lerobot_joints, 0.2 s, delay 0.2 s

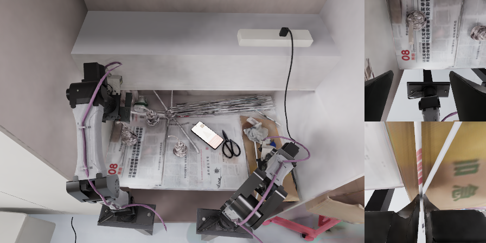R joints -42 82 47 -47 -6 -41, 163 -354 52, 17 -1 -99, -1 -100 1, 5. L joints 11 87 109 -88 6 9, 275 242 306, 43 -2 -90, 1 -100 3, 87. Camera -129 -23 977, 52 3 -85, 7 -100 1
{"right_j1.pos": -41.8, "right_j2.pos": 81.8, "right_j3.pos": 46.9, "right_j4.pos": -47.4, "right_j5.pos": -5.8, "right_j6.pos": -41.1, "right_grip.pos": 6, "left_j1.pos": 11.4, "left_j2.pos": 86.9, "left_j3.pos": 109.5, "left_j4.pos": -88.1, "left_j5.pos": 6.1, "left_j6.pos": 9.0, "left_grip.pos": 100}

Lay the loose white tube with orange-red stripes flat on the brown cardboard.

{"right_j1.pos": -42.4, "right_j2.pos": 81.2, "right_j3.pos": 45.2, "right_j4.pos": -46.5, "right_j5.pos": -7.0, "right_j6.pos": -42.0, "right_grip.pos": 0, "left_j1.pos": 11.4, "left_j2.pos": 86.9, "left_j3.pos": 109.5, "left_j4.pos": -88.1, "left_j5.pos": 6.1, "left_j6.pos": 9.0, "left_grip.pos": 100}
